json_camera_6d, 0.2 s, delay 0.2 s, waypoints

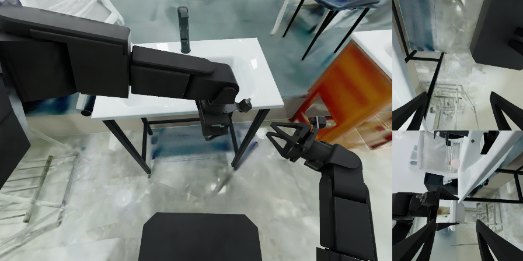R 215 1 488, -78 -49 39, 14 48 87, 53. L 29 -14 522, -17 52 84, 18 85 -50, 84. Base. Camera 513, 0 -50 -87
{"right": {"position": [0.215, 0.001, 0.488], "rotation": [0.609, -0.733, 0.304, 0.139, 0.475, 0.869], "gripper": 0.053}, "left": {"position": [0.029, -0.014, 0.522], "rotation": [0.970, -0.064, 0.234, 0.176, 0.849, -0.498], "gripper": 0.084}, "base": [0.000, 0.000, 0.000]}

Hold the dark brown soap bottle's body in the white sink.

{"right": {"position": [0.215, 0.000, 0.488], "rotation": [0.614, -0.730, 0.298, 0.135, 0.470, 0.872], "gripper": 0.052}, "left": {"position": [0.029, -0.013, 0.521], "rotation": [0.973, -0.062, 0.224, 0.170, 0.845, -0.507], "gripper": 0.084}, "base": [0.019, 0.002, -0.005]}
